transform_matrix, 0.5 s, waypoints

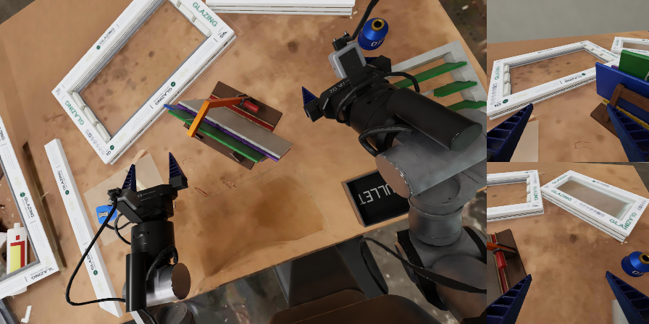R 441 -227 163, 81 10 -58, 14 -99 2, 103. L 442 226 157, 96 -14 -25, -15 -99 -2, 103. Camera 258 -78 692, 16 17 -97, -39 -89 -22
right matrix: 0.569 0.140 0.810 0.441 0.096 -0.990 0.104 -0.227 0.817 0.019 -0.577 0.163; gripper: 0.103
left matrix: 0.247 -0.147 0.958 0.442 -0.057 -0.989 -0.137 0.226 0.967 -0.021 -0.252 0.157; gripper: 0.103

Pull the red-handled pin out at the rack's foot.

right matrix: 0.544 0.290 0.788 0.450 0.105 -0.955 0.278 -0.181 0.833 -0.069 -0.550 0.134; gripper: 0.041
